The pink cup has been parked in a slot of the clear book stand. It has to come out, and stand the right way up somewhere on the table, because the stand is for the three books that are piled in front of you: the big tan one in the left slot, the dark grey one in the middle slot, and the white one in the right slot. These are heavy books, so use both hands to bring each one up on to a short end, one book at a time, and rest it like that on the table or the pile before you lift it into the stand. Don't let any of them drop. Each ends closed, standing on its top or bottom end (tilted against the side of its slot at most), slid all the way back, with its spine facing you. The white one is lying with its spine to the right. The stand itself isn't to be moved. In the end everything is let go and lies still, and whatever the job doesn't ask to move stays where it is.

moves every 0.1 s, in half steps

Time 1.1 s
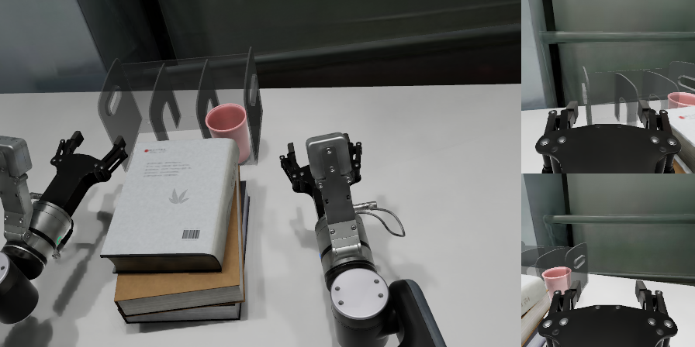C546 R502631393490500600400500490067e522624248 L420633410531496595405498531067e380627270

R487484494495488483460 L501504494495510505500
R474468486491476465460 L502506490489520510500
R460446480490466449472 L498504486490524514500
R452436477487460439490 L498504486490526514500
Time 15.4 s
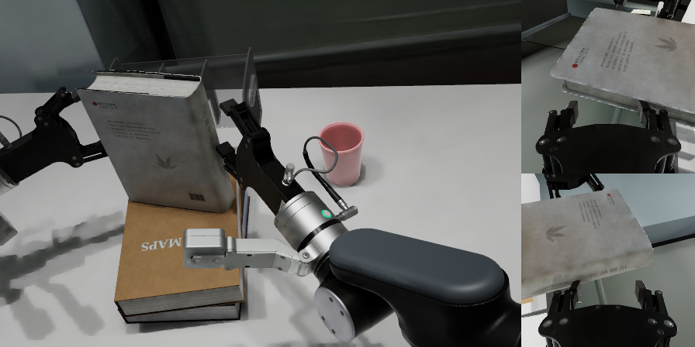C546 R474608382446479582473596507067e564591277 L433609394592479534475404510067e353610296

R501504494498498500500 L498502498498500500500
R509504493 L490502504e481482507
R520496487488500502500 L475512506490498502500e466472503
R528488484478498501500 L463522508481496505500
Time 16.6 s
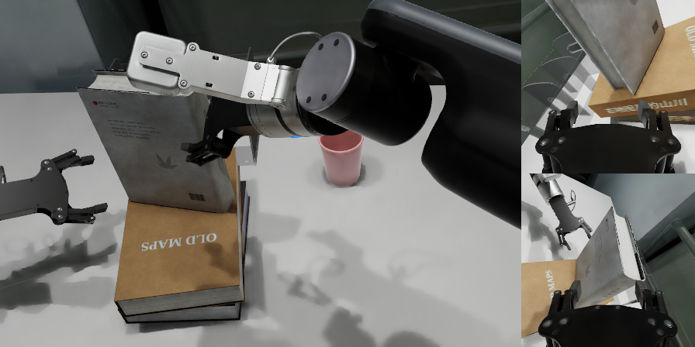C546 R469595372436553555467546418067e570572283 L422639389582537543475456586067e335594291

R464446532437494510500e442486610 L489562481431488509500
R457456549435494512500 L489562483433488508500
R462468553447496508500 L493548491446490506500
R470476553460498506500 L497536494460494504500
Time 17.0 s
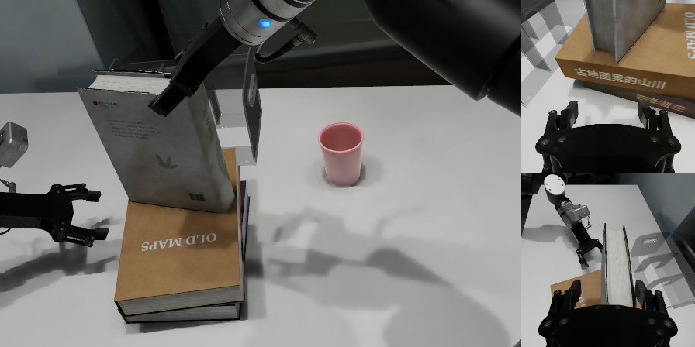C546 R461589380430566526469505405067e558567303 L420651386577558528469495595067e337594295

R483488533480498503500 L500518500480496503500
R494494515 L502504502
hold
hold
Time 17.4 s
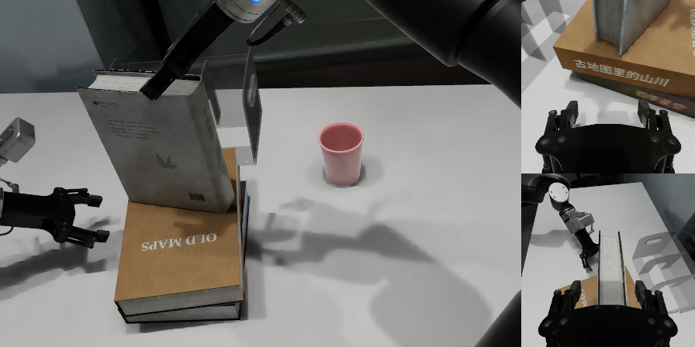C546 R460588383429567522470499405067e554565308 L420653386576560526468500595067e338595297

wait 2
R485516506
R470532513500498500500
R462544514500496500500
R462546516
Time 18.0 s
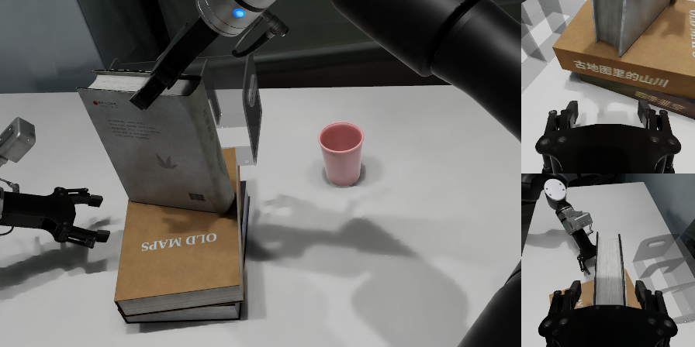C546 R454593385429567522471500404067e550567310 L420652386576560526468500595067e338595297

R473534510500498500488
R483524505498498500488
R493510505498500498460
R496506503500500498460
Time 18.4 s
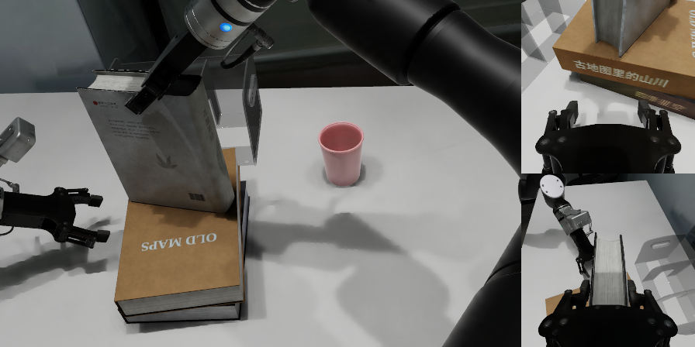C546 R451597386428567520472499404042e547568312 L420652386576560526468500595067e338595297

R502504502500500500460
R502504500500500500462
R502504500500502500462
R502504500500502500462
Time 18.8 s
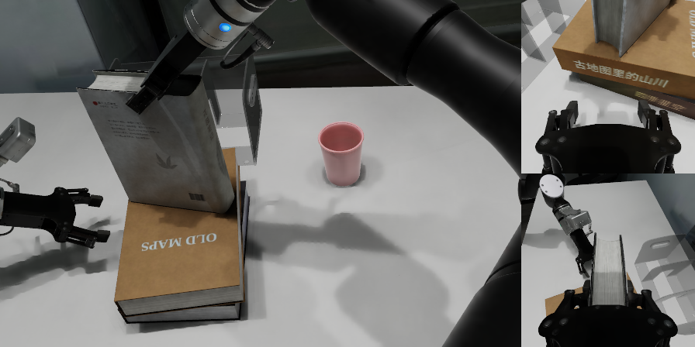C546 R451597386429567521472500404039e547569312 L420652386576560526468500595067e338595297

R505480503500508500490
R509458505500514500490
R520462509502536500490
R525470514504554501490
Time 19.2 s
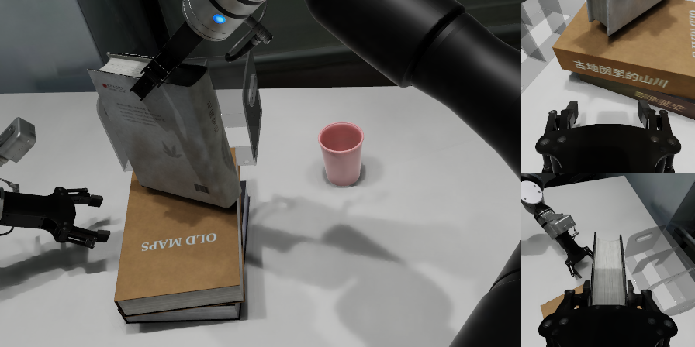C546 R455594389437569535452500412039e548571310 L420652386576560526468500595067e338595297

R526486508503560504490
R519490505501560506490
R528488508502566502490
R541490514502578500490
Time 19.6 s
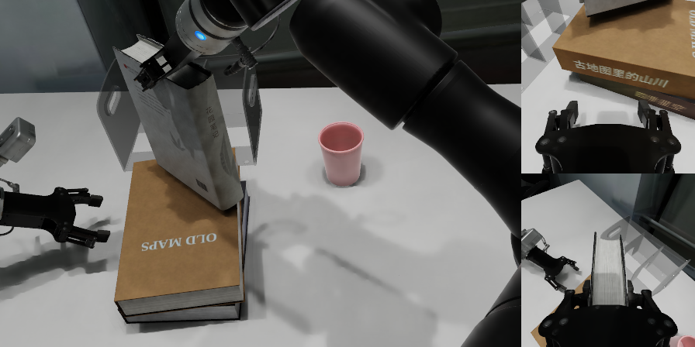C546 R459593392450567554426500432039e546580308 L420652386576560526468500595067e338595297

R549492513500590498490e469520511
R554496510498598498490
R559500505495596497490e476472528
R558510495491588495490e502406538
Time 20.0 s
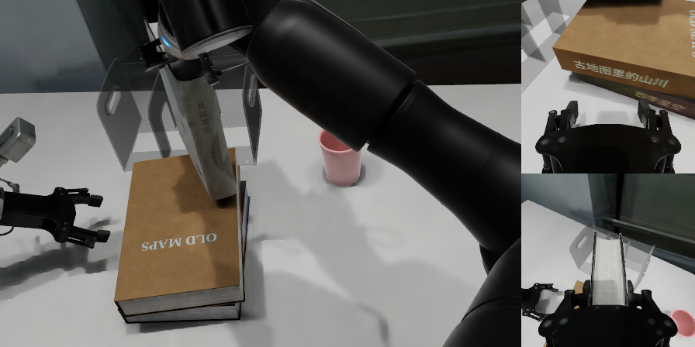C546 R463593396475566571405497469039e543581310 L420652386576560526468500595067e338595297

R543508487493558493490e511410531
R529490493501522492490e508448515
R511480504504504497490
R498484502
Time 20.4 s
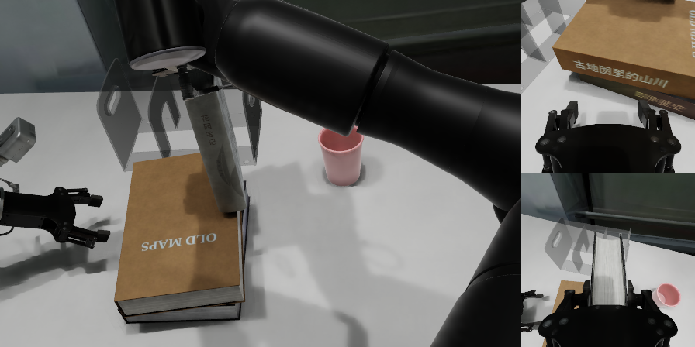C546 R468594394490569572401500486039e544571313 L420652386576560526468500595067e338595297

R498484502
R500486502
R498486502
R498488502
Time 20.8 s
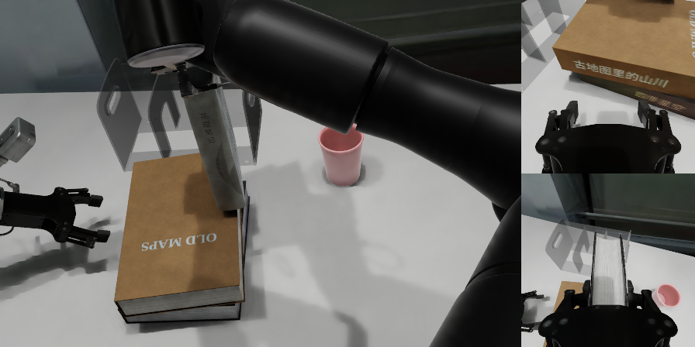C546 R468593394490568572401500486039e544571313 L420652386576560526468500595067e338595297

R500492502
R500496500
hold
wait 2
R499498522500504500490
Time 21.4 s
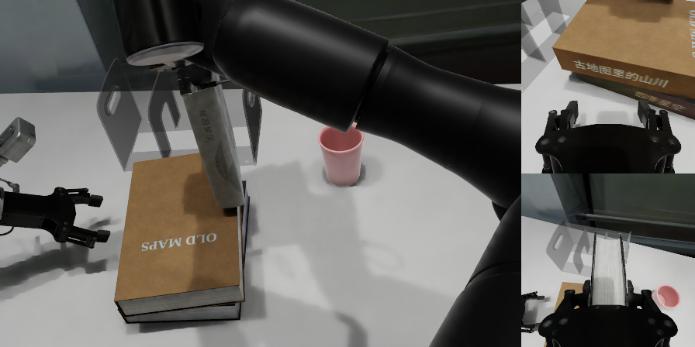C546 R468592395490568573401500486039e543571314 L420652386576560526468500595067e338595297

R497500545500508500490
R494500568500512500490
R490504578500514500490e457454533
R491502582500514500490e454446531
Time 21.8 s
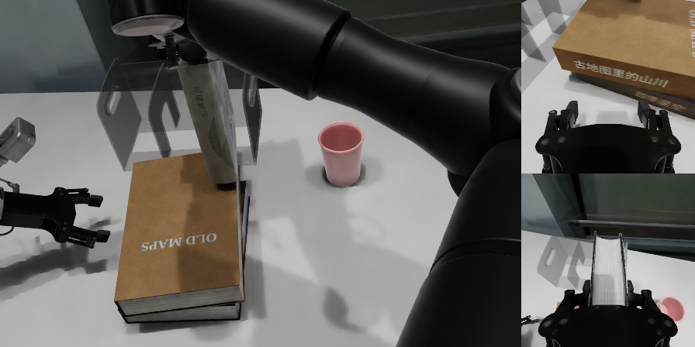C546 R466593409496568573400499495039e535567319 L420652386576560526468500595067e338595297

R498494581502514498490
R502496577502514498490
R499502571500510500490
R501502569498508500490
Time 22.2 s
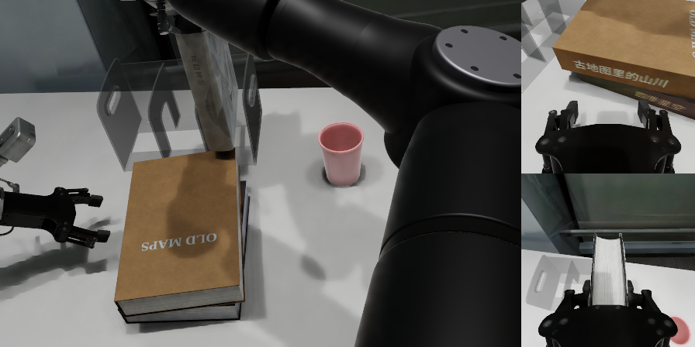C546 R466592422501567574400500502039e526561323 L420652386576560526468500595067e338595297

R506500566500508500490e448468514
R504498554500508500490e455470511
R507498543500506498490
R503534530
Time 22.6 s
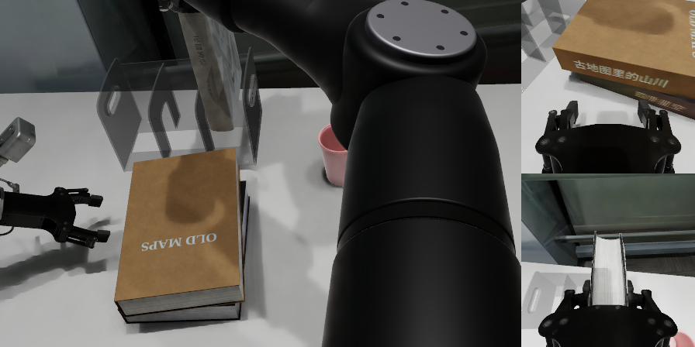C546 R467592434504568574400500506039e517557325 L420652386576560526468500595067e338595297

R503570520
R503580506
R504568499
R502558500
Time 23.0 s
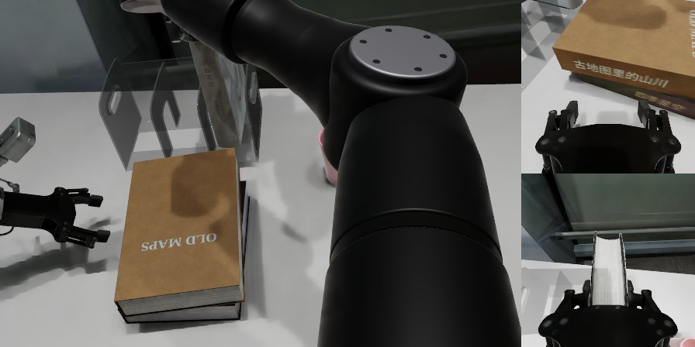C546 R467604436505567574400500506039e515561325 L420652386576560526468500595067e338595297

R502560500
R502558498
R502554498
R500532498500502500520
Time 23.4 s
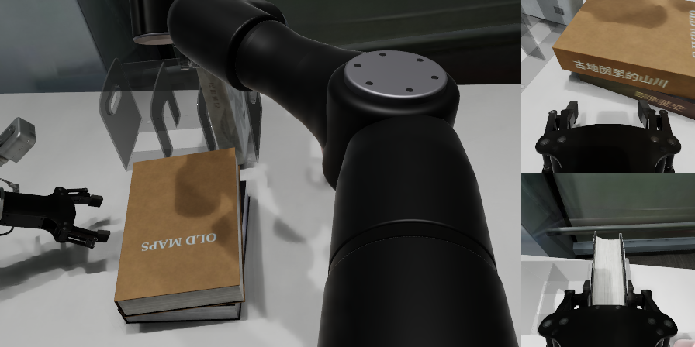C546 R467614436505567574400500507040e514565325 L420652386576560526468500595067e338595297

R502516498500502500520
R500504500500500500517
R502512498498500500505
R502512498
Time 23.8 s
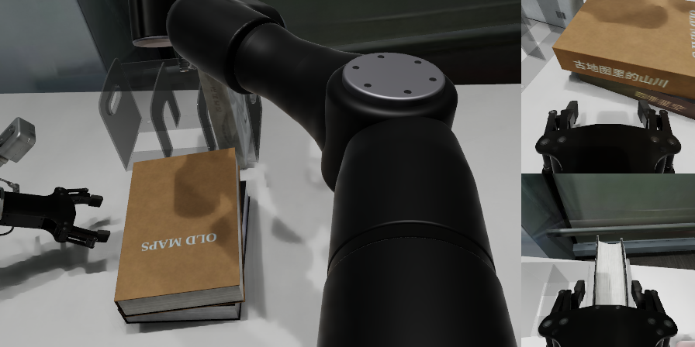C546 R467614437505567575400500507058e514566325 L420652386576560526468500595067e338595297

R503512495
R501512496
R502508498
R502504500
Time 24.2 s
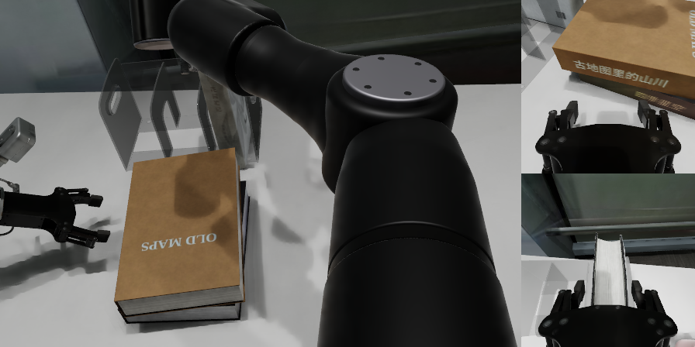C546 R467615436505567574400500507058e514566325 L420652386576560526468500595067e338595297

hold
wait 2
R498480486
R498458474
R502450447502484502509
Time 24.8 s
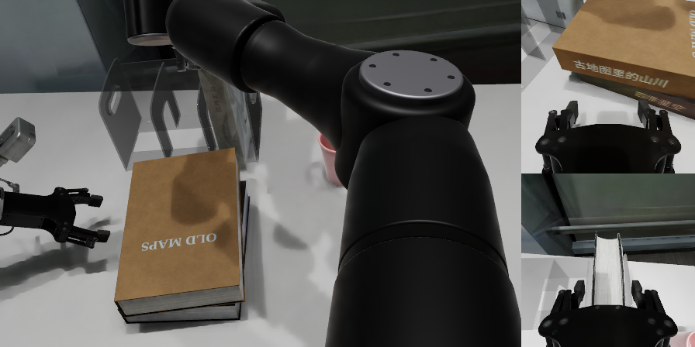C546 R467611432504567574400500505059e520565323 L420652386576560526468500595067e338595297

R509456428502468502509
R530498406502448502506
R536532395505432503500
R552562393504430501500
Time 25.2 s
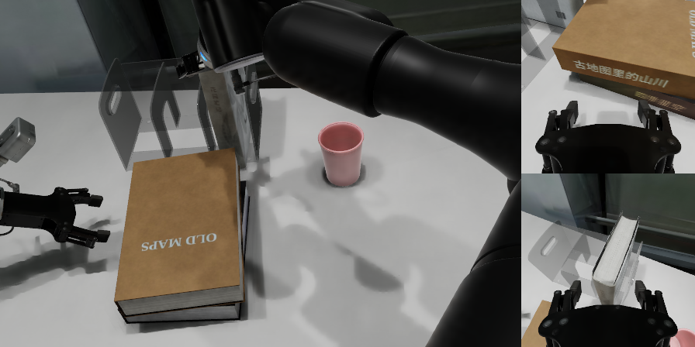C546 R470611413471564571407498464066e546565313 L420652386576560526468500595067e338595297

R554568405502434502500e611508408
R538546444500462500500e556508447
R538556458500464500500
R530570449504442501500
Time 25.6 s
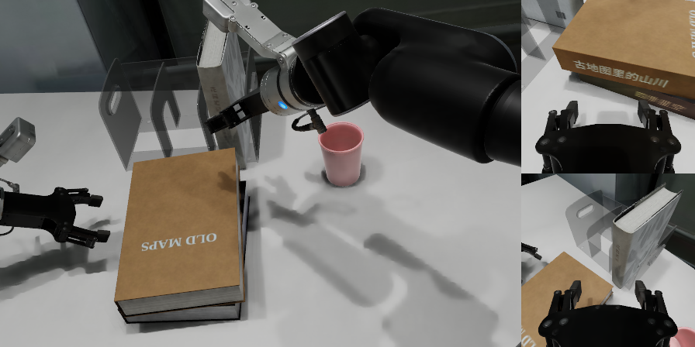C546 R475622400445562556428498431066e559567302 L420652386576560526468500595067e338595297

R561604452502438500500
R561612462502438500500
R550616470502440500500
R536614474502444500500
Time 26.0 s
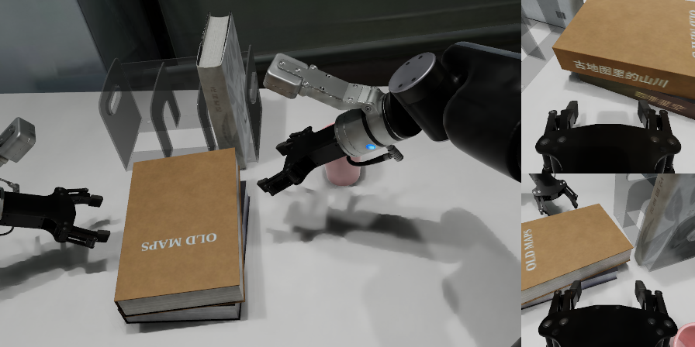C546 R484640392425560530462499407066e558570302 L420652386576560526468500595067e338595297

R504584485502470498500
R475554496500492498500
R471520498e483522505
R490508500e494514499
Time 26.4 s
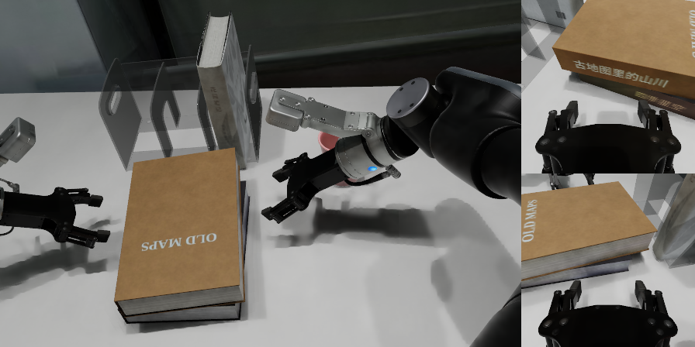C546 R482652390422560519476500403066e550577307 L420652386576560526468500595067e338595297

hold
hold
hold
R486500498 L514500502
R473500498 L529500502
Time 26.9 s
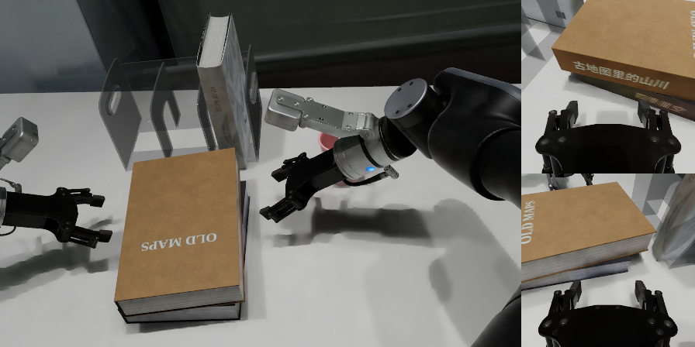C546 R481652390422560519476500403066e550577307 L421653386576560526468500595067e339596297

R463500496 L536498500
R463500498 L535498501
R469498497 L526498500
R477498497 L518498501
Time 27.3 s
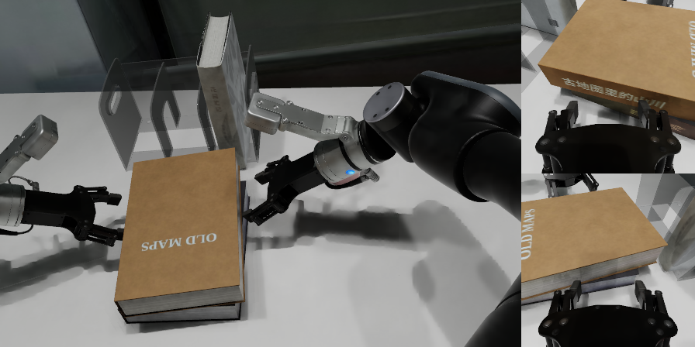C546 R475652389422560519476500403066e549577308 L427653386576560526468500595067e341597298

R481496495500498502500 L514496500500502498500
R479492495 L517492495499504496500
R471486494501496504500 L523484494501504494500
R464478491501494508500 L531476493503504491500
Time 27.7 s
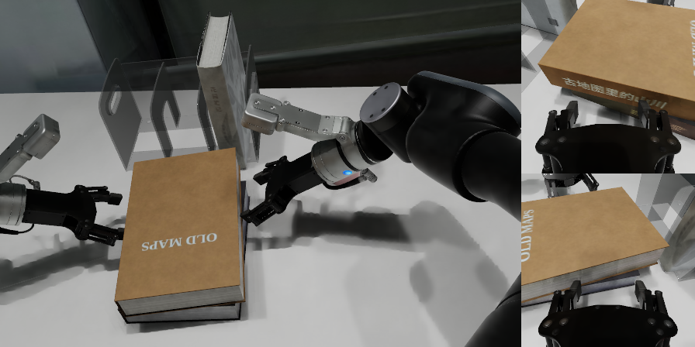C546 R475653389423560520475500403067e549577307 L427653386575561525468501595067e341597298

R465466493505494507500 L529464493507504493500
R465454493509494509500 L529454493511504492500
R463432496524494508500 L528434496523504492500
R463418498536492509500 L527424494534504495500
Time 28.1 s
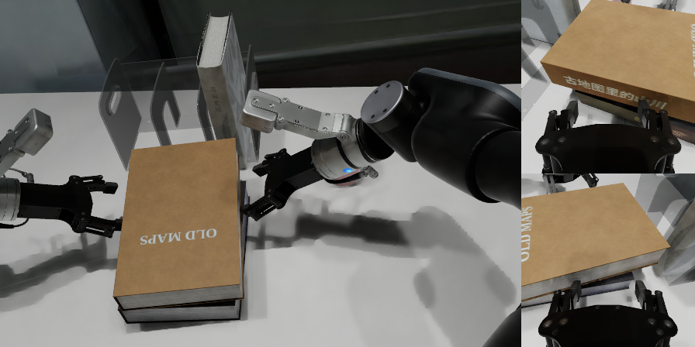C546 R475647390423558526475510404067e553575305 L427646387575558533467490594067e339596296

R463408494542492512500 L527418490540504496500
R463408494545492513500 L526420486544504495500
R464408487549492513500 L524420484548504497500
R464410487551492512500e529504463 L523420480550504496500
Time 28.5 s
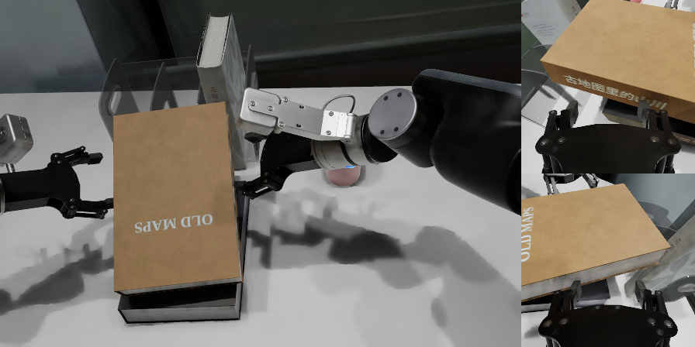C546 R475634392422545542475540412067e561573298 L427633388573546551466459585067e333592289

R463414482552490512500e523510466 L525420478552504496500
R465416481555490514500 L525424476552504498500
R466422477554488512500 L524432474552504498500
R466426477554488512500 L524436472555504500500
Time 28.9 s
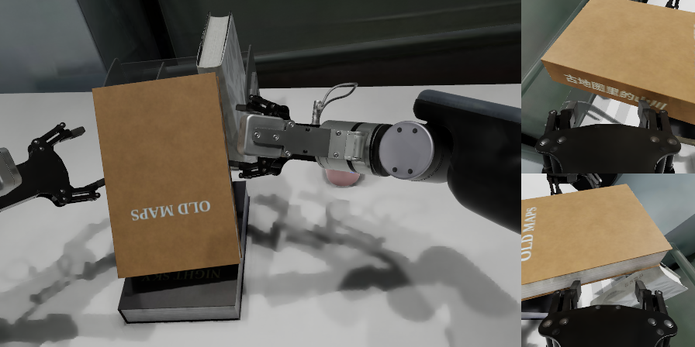C546 R475621392419524554477571433067e565574292 L427620387570524567467428561067e329588283

R466436475552488512500 L522446472553504500500
R468444475552488512500 L522454470550506498500
R469456472549488513500 L522464470548506499500
R468464475546490511500 L520474473546504499500
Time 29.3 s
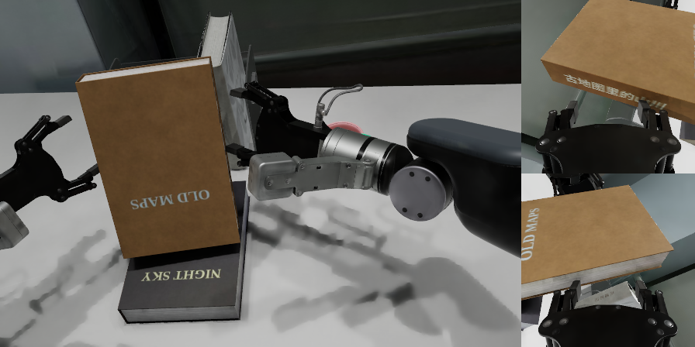C546 R475613390417501556476590464067e564578290 L428612384570500572470409530067e329589281

R468474477544490509500 L518484475540502500500
R470478476540490510500e473544506 L519488477538502500500
R470484478534490511500e471544507 L519492479534504499500
R470488478530490512500 L517496481530504499500
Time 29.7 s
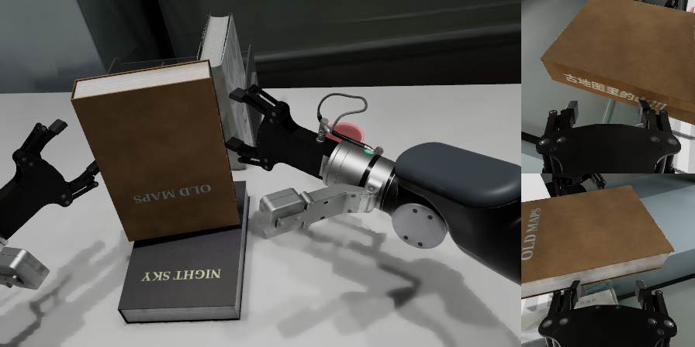C546 R475612389417483553475596490067e561585290 L428611382569482570472404503067e332594280

R469498481516492510500 L516506483516504500500
R469504483503492508500 L516512487504504497500
R471504484501492504500 L515512490e511518494
R476506488500492502500 L515512490500504498500
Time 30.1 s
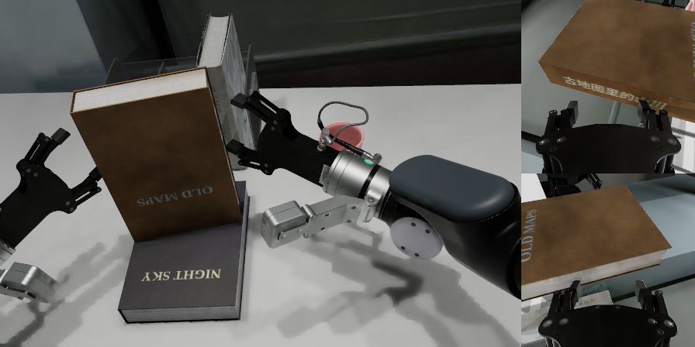C546 R475613389417479552473596495067e558588291 L428614382569480570473404498067e334597279

R475504486498492502500 L515504490
R475502484498492502500 L514500488
R475502484498494500500 L514498488
R475502484498494500500 L515498490
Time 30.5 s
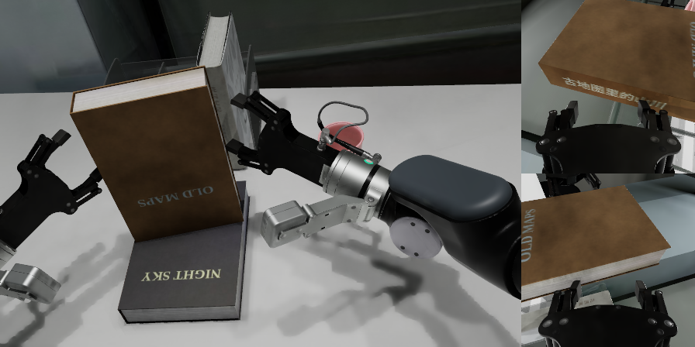C546 R475613389417479552472596495067e558588291 L428614382568479570473404498067e334598279

R475502482498492502500 L515498490
R475502482498492502500 L515498490498506498500
R475502482498492502500 L515498490498506498500
R475502482500492500500 L514498488
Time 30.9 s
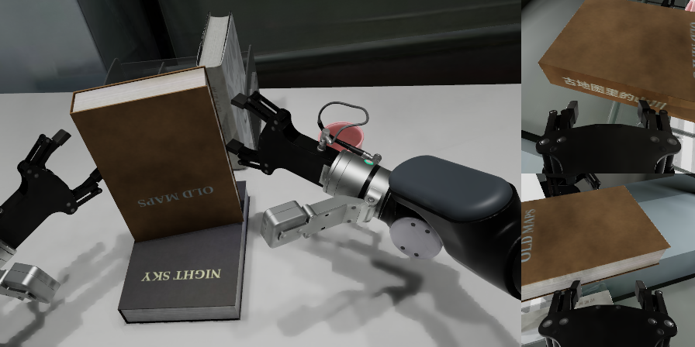C546 R475613389417479552472596495067e558588291 L428614382569480570472404499067e334598279

R475502482500492500500 L514498488
R475502484498492500500 L514498488
R475502484498492500500 L515498490
R482502487498494500500 L511500492500504500500
R489504492500498500500 L505504495500502500500
R497504494 L497504496
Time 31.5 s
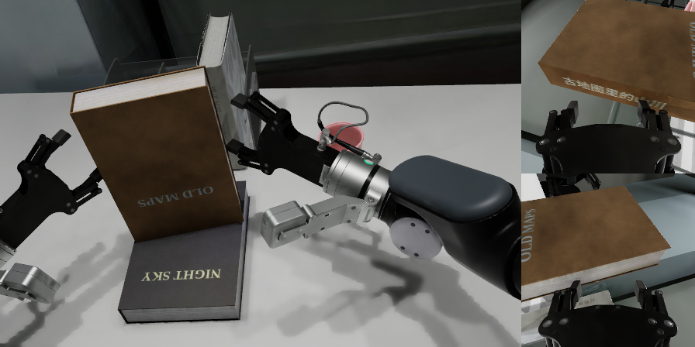C546 R475614389417479552472596495067e558588291 L428614382569480570472404499066e334597279

R508504497 L489504496
R522514499490500500500 L475490496490500502500
R535522503480502499500 L460476500482500503500
R528548498455504499500 L472430500460506504500
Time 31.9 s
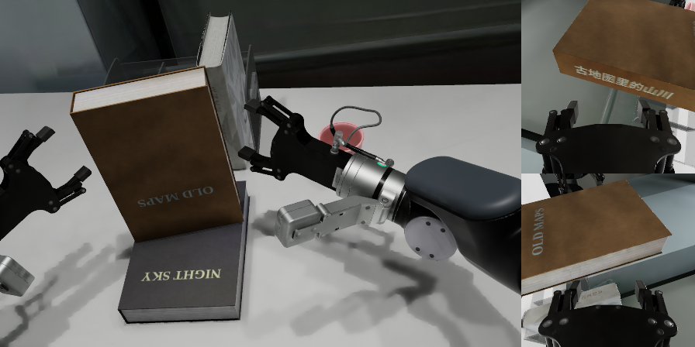C546 R479618389417486555472595483067e560587290 L422611382569489571472405512066e329589278

R513570494435506498500 L486398504438508506500
R504574485431504497500 L500374500436510506500
R502572488433504496500 L504380501436510508500
R504570489433504496500 L514398502436510508500
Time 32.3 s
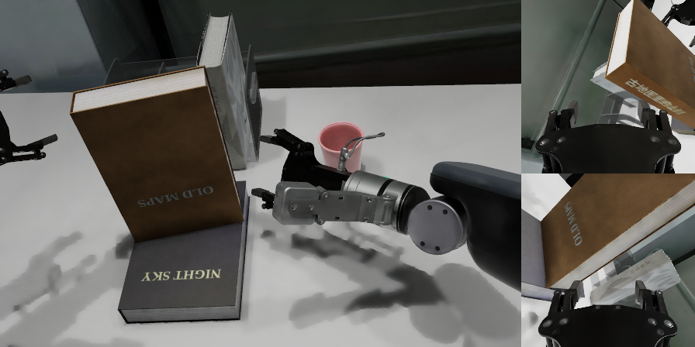C546 R481635387420517557472574439067e564583288 L422594382573529562478424561066e322568282

R502570490431504497500 L525410504438510506500
R505568493431504499500 L544436507435508500500
R503570493431504499500e481508523 L556452509433506498500e581566643
R503572495433506496500e472514531 L570478507433508498500
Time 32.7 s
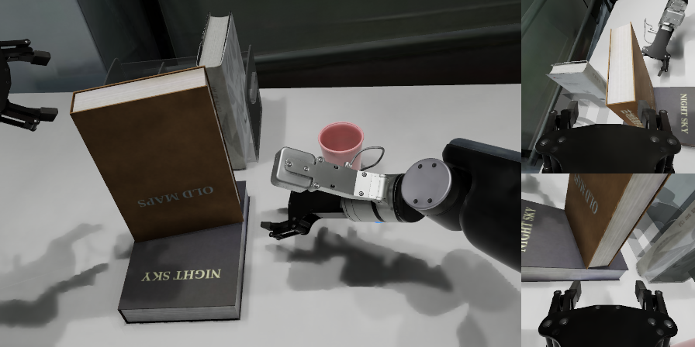C546 R483651384423546543471534411067e561582291 L430587381574558535484464592066e333581301

R501568496433508498500 L576498504433508500500
R500554498447504498500 L563508504446506502500
R501540504459502498500 L547506505458504503500
R501520506480502499500 L521504507478502501500e519468531
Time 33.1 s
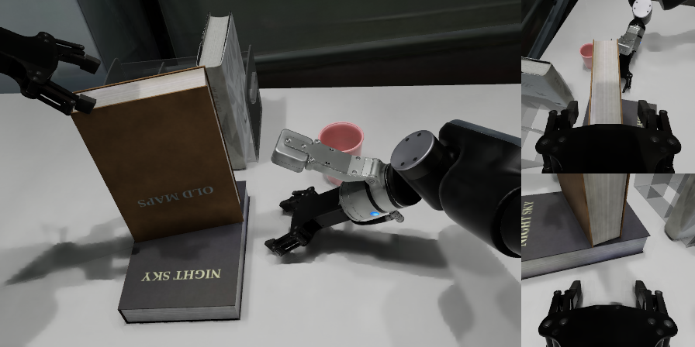C546 R483662383424559526468501405067e555584298 L441589381574566510489498599066e346579319

R499504506 L507500507e499478508
L493500505
L496500503
L496500503
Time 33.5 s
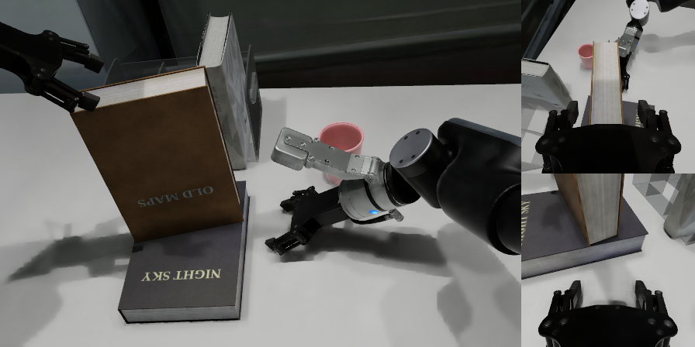C546 R483663384424560526468500405067e554584299 L442589381574567508489501599066e347577320

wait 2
L515516504
L531532505
L541542502498498500500
L541544502e513510506
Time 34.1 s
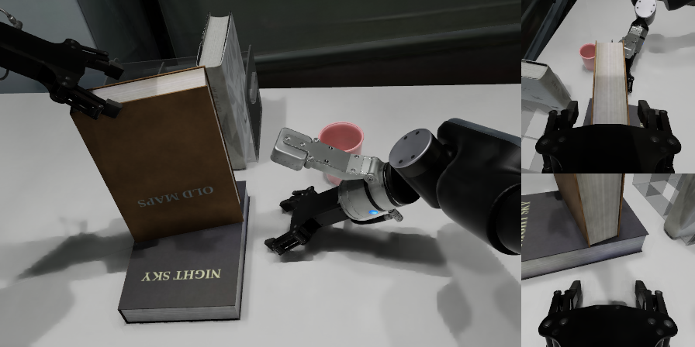C546 R483663384424560526468500405067e554584299 L447594383574567509487500599066e349579321

L530532499498500500489e507500505
L518522497500502502489
L508508501502500500460
L506504499500500500460
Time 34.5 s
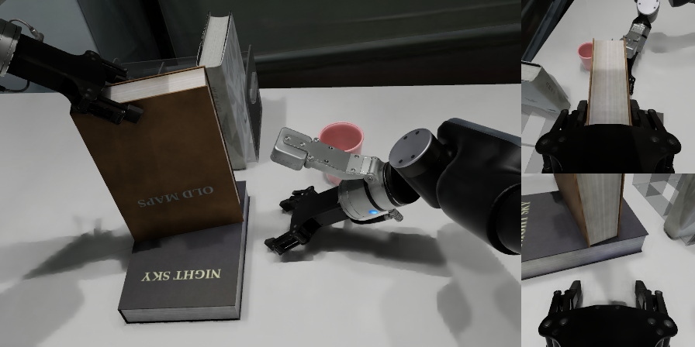C546 R483663384424560526468500405067e554584299 L451598383574567509487500599045e350579322

L504500497498500500460
L502500498500500500460
L502500498500502498460
L502500498500502498460
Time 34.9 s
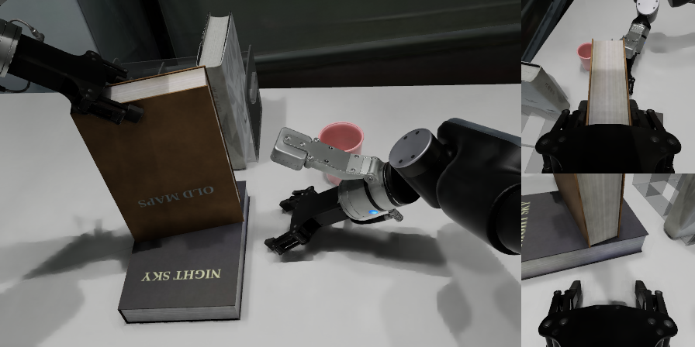C546 R483663384424560526468500405067e554584299 L451598383574567509488500599044e350579322

L498476500500498500490
L496454501500494500490
L477458510502472498490
L461472520504452497460
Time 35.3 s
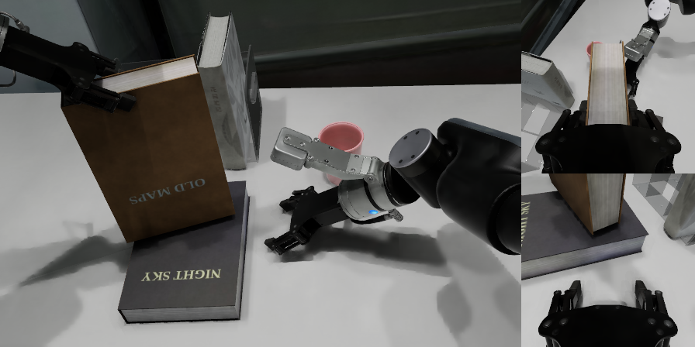C546 R483663384424560526468500405067e554584299 L449595384572568515478502597041e349579321

L448488520504444497460e470524460
L454488515504446497460e454488463
L448488518504442499490
L435490526502432502490e468488475
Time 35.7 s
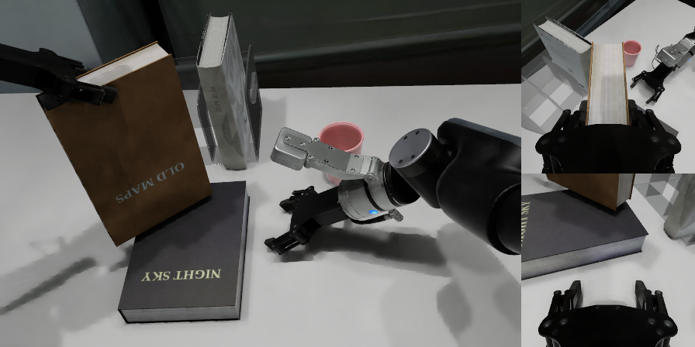C546 R483663384424560526468500405067e554584299 L441594388563567539446502584041e344582315

L427492527502426502490e475490480
L421494526500418502490e480484487
L415496525500412502490e485476496
L407500525499408504490e495472507
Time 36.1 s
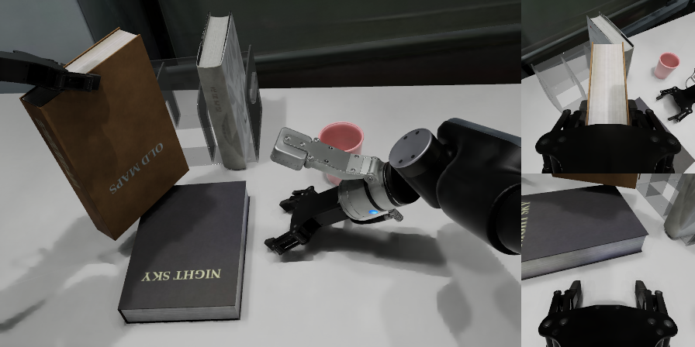C546 R483663384424560526468500405067e554584299 L432593393544566562418502557041e341580314

L414500519497418505490e500472514
L429500511497436505490
L468492503500470502490
L502484502504494497490e501486506
